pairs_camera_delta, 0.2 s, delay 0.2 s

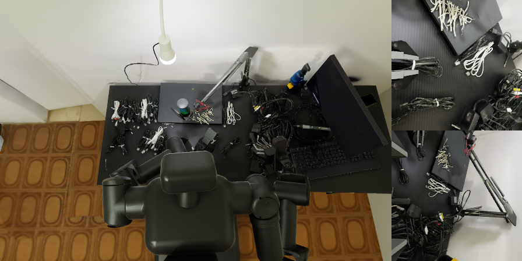R 307 45 1166, -23 -57 79, 95 -29 6, 107. L 84 57 1368, 42 -24 88, 77 60 -20, 16. Camera 1389, -1 -29 -96

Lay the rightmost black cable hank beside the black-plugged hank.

L: position x=+58 y=+5 z=+23 rotation rx=+0.5 ry=+0.9 rz=+3.9 grip=-16
